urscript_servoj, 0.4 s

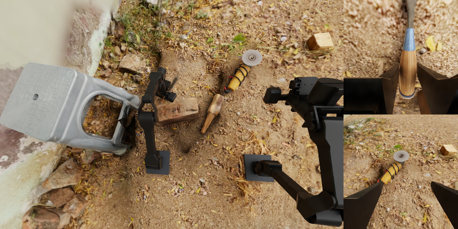R joints -1 69 73 -43 1 -1, 353 -298 329, 78 -2 -63, -2 -100 2, 86. L joints -3 141 111 -69 -1 24, 430 276 19, -14 3 -99, -44 -90 4, 25. Camera 98 76 909, 23 15 -96, 4 -99 -15
servoj([-0.0206, 1.2077, 1.2821, -0.7515, 0.0090, -0.0156]) # right
rq_move(1) # right
servoj([-0.0474, 2.4525, 1.9396, -1.2050, -0.0258, 0.4119]) # left
rq_move(181) # left

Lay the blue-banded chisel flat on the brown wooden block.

servoj([-0.0408, 2.4023, 2.1090, -1.3823, -0.0261, 0.6130]) # left
rq_move(255) # left
